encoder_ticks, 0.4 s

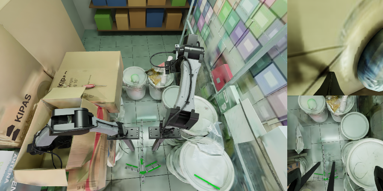R joints -13 78 98 -84 -5 -12, 275 -184 455, 45 -1 -89, 0 -100 1, 98. L joints 104 114 72 -55 24 12, -12 464 168, 41 0 -91, 91 5 41, 0. Camera -188 13 994, 49 -2 -87, -2 -100 1
1895,2933,3166,1089,1986,1908,98,3229,3340,2864,1426,2316,2189,0

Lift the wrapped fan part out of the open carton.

1895,2933,3166,1088,1986,1908,98,3229,3364,2847,1462,2323,2205,0
